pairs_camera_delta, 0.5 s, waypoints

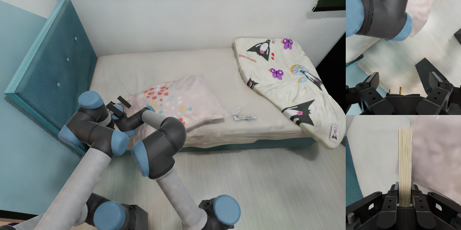R -367 -45 1222, -23 -11 97, 71 66 24, 16. L -291 107 880, 1 56 83, 79 50 -35, 85. Camera 1088, -2 -55 -83

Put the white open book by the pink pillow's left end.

R: position x=+3 y=+3 z=+3 rotation rx=+0.4 ry=+0.1 rz=+0.0 grip=+41
